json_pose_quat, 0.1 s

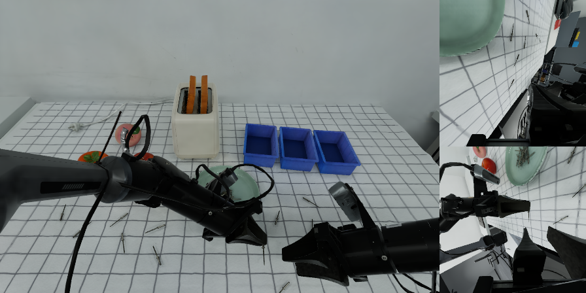R 173 -97 127, 15 75 -64, -13 -63 -77, 39. L 226 -47 97, -15 -80 -58, -7 -58 81, 2. Camera 18 37 513, 74 -2 -67, -2 -100 2
{"right": {"position": [0.173, -0.097, 0.127], "rotation": [0.421, -0.901, 0.089, -0.042], "gripper": 0.039}, "left": {"position": [0.226, -0.047, 0.097], "rotation": [0.453, 0.888, -0.064, -0.051], "gripper": 0.002}}

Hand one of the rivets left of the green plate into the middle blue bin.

{"right": {"position": [0.178, -0.088, 0.134], "rotation": [0.437, -0.895, 0.087, -0.035], "gripper": 0.038}, "left": {"position": [0.223, -0.059, 0.110], "rotation": [0.481, 0.872, -0.078, -0.051], "gripper": 0.000}}
